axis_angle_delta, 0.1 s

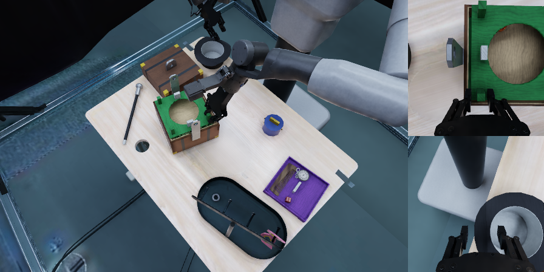R 122 -247 97, -19 54 -82, 95 33 -1, 45. L 417 13 122, 39 -13 -91, -32 -95 0, 25. Camera 731 332 879, -30 -33 -90, -74 67 0

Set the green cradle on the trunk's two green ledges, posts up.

right position: 0.0 0.0 0.0; rotation: -0.09 -0.24 0.97 0.1; gripper: 4.6
left position: 0.2 -0.2 0.3; gripper: 0.0
